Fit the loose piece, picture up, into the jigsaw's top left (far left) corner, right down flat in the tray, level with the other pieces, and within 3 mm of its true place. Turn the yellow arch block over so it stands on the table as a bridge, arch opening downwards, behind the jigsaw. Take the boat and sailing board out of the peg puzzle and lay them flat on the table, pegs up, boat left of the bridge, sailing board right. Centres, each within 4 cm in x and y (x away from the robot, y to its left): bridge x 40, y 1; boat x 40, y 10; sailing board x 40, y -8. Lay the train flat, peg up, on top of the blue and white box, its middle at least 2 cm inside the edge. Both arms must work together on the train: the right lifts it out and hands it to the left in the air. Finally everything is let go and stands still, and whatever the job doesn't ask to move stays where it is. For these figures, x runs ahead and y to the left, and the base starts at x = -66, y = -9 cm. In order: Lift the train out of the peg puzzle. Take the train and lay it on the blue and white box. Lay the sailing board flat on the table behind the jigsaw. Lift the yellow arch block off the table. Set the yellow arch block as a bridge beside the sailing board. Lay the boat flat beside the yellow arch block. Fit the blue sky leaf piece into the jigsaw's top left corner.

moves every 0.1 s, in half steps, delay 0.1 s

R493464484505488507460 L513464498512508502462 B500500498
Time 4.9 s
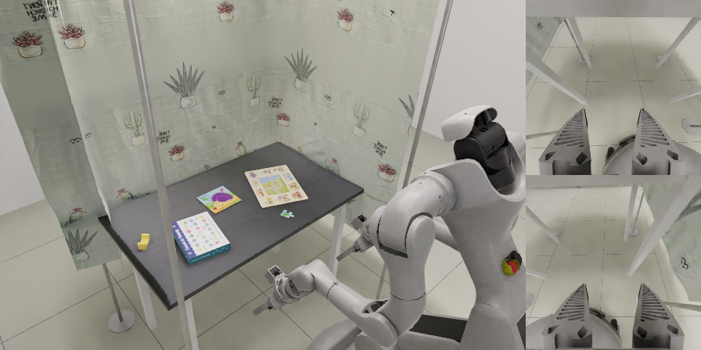C534 R592822569468587538577501563119e662716471 L504821499469586541578499563119e571716395 E500536

R486426467510474516460 L527430496521518502461
R488414456513468519460 L534418487523520504480
R492416454511468517460 L534420484523520504500
R490416450511468517462 L537418487526522503500
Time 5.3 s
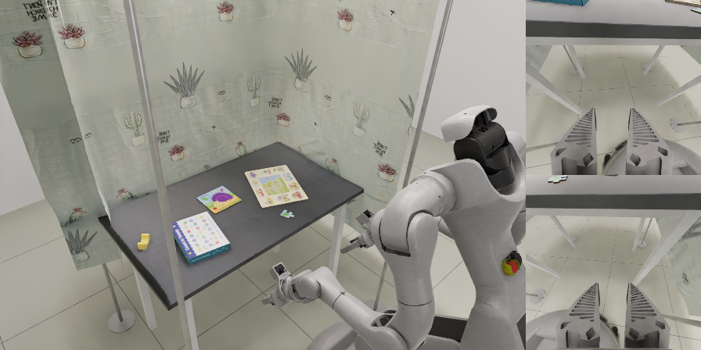C534 R588805562450579536563505578043e676714467 L510805499473577558585491551079e574712382 E500536

R492416454511470517486 L536418486525522505500
R490414455511470517500 L536416488523520504500
R485412456511468517500 L536414494524520502500
R479410459510468516500 L533408504523522501500
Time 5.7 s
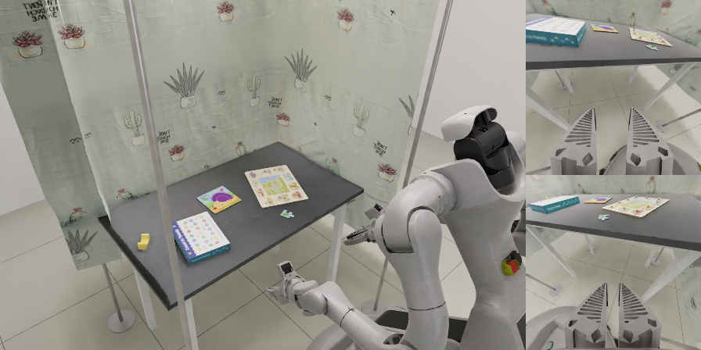C534 R584787554433568529544505590027e692709465 L516787498481564575592485536079e575704368 E500536

R477410462508470515500 L531404513521524502500
R471412466507470514500 L524398528520522501500
R467416467507472511500 L519396537518520500500
R465416473507474511500 L514396543516520500500
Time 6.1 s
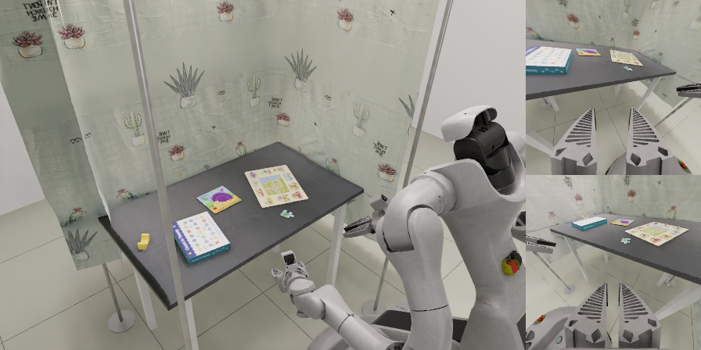C534 R578769546422560517524503597027e700705470 L522766503493552585597482519079e572700362 E500536

R461414475505472509500 L511396546514520499500
R458412478505472509500 L510394547514520499500
R459414481507474511500 L508394549516520500500
R476448491505486507500 L504436529510512501500
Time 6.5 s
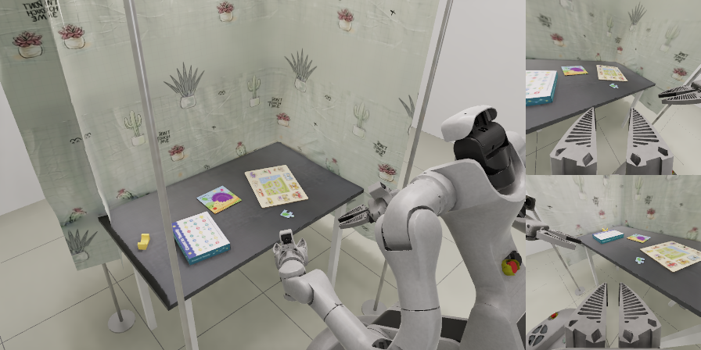C534 R570753541416554503504501600027e703705477 L524746512506543590598480503079e565700363 E500536

R492480501 L499478510
R497494500
R499496502
hold
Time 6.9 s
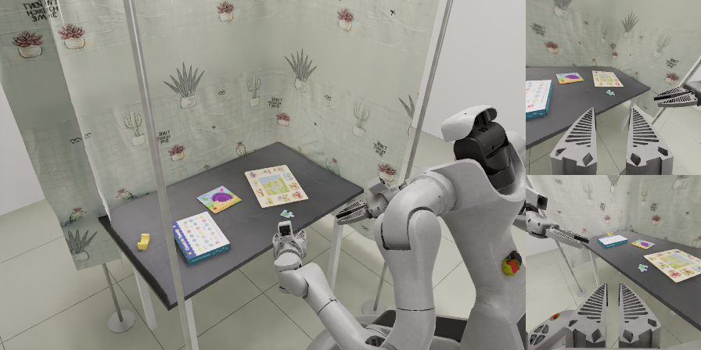C534 R569751541415553502503500600027e703705480 L524743513507542590598480501079e563700364 E500536

hold
B505500500
B510500500
B515500500
B519500500
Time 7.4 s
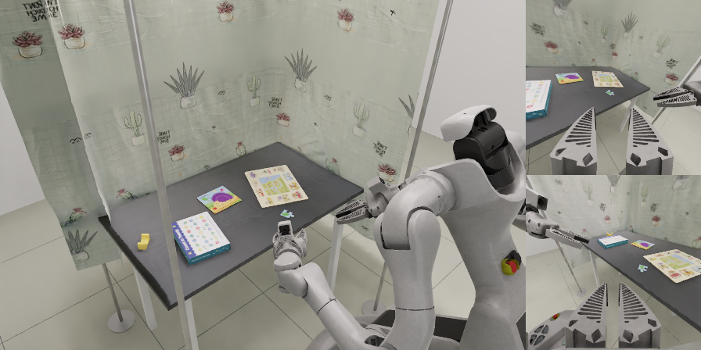C534 R568750541415553502503500600027e702705481 L523743514507542591598480501079e562700365 E500536

B521500500
B521500500
B521500500
B521500500
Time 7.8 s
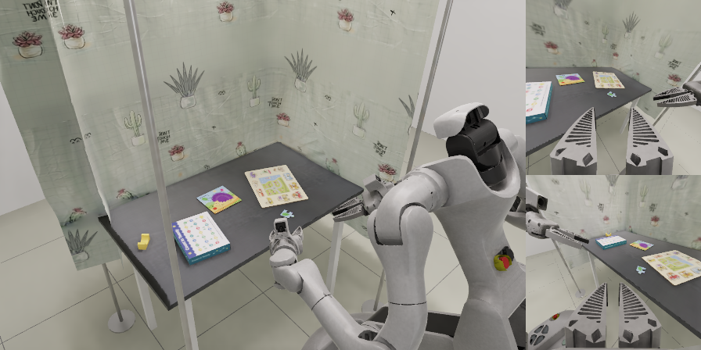C534 R565750545415553502503500600027e699705484 L520743518507542591598480501079e559700368 E500536

B521500501
B522500501
B522500500
B522500500
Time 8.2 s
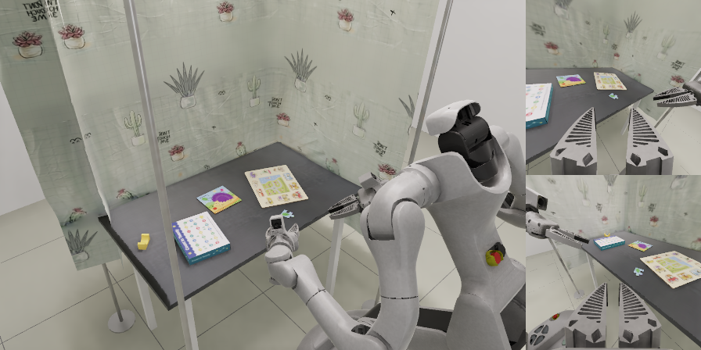C534 R563750548415553502503500600027e696705488 L518743521508542591598480501079e556700371 E500536

B522500500
B522501500
B521501500
B521501500
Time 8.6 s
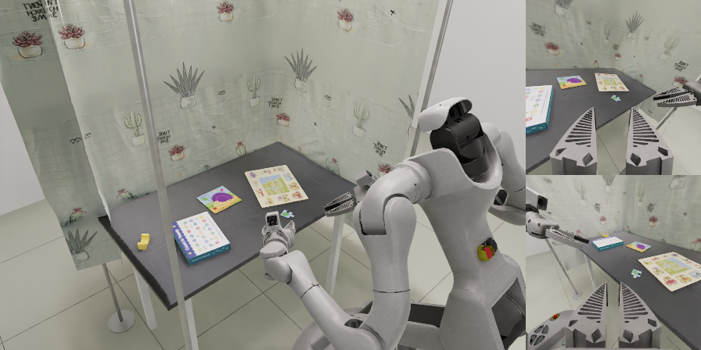C534 R559750553415553502503500600027e693705492 L514743525508542591598480501079e553700376 E500536

B521501501
B521501501
B522501500
B522501500
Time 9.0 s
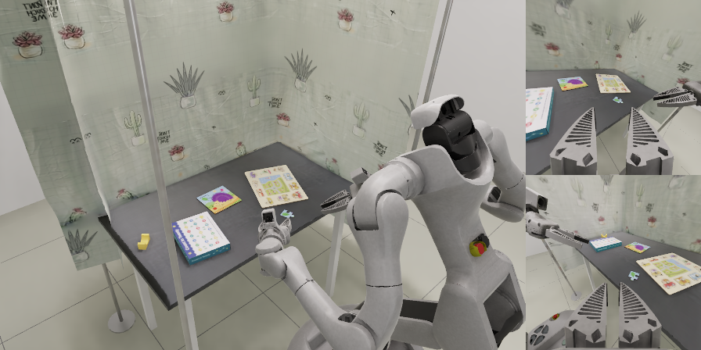C534 R556750556415553502503500600027e690705495 L511743528508542591598480501079e550700379 E500536

B522501500
B522501501
B522501501
B521501500
